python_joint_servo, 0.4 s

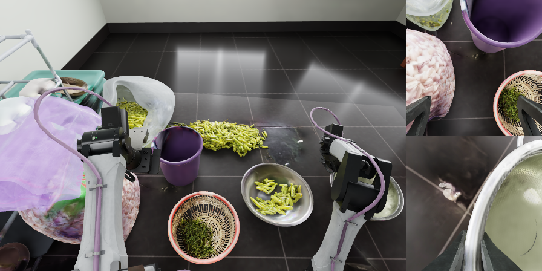R joints -21 125 94 -35 31 26, 437 -488 83, 14 -61 -78, -82 -52 26, 13. L joints 12 75 91 -79 7 11, 279 270 306, 47 -2 -88, -1 -100 2, 90. Camera -104 69 820, 70 2 -71, 2 -100 -1
right.servo_j([-0.361, 2.186, 1.642, -0.618, 0.549, 0.447])
right.gripper.move(0.013)
left.servo_j([0.217, 1.310, 1.589, -1.378, 0.119, 0.190])
left.gripper.move(0.090)

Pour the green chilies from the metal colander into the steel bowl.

right.servo_j([-0.362, 2.198, 1.621, -0.720, 0.553, 0.441])
right.gripper.move(0.000)
